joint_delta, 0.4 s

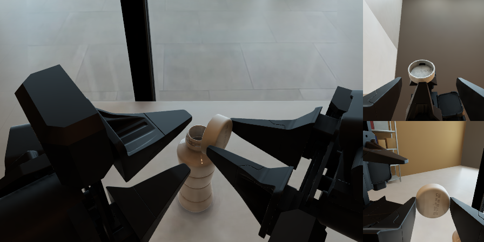R joints 34 51 23 27 -23 0, 233 -14 297, 55 83 -2, 83 -55 -2, 32. L joints -34 41 21 20 19 -90, 218 31 306, 59 -80 0, 0 0 100, 62. Camera 62 28 491, 72 0 -70, 0 -100 0

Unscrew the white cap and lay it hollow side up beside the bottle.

R500500500500500500468 L508502493507510501501
